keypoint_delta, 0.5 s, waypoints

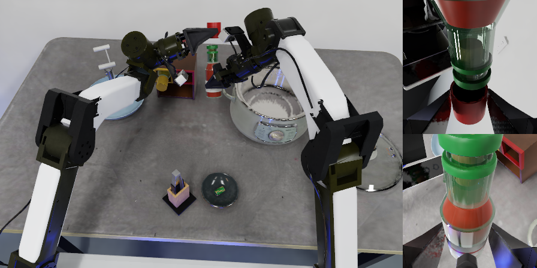R 38 525 536, -66 73 16, 61 40 69, 42. L 33 416 604, 93 -33 18, 2 53 85, 33. Camera 726, 1 81 58, 100 -1 0

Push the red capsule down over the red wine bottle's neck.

R500500500526517529475483472 L498508498499493491499504509
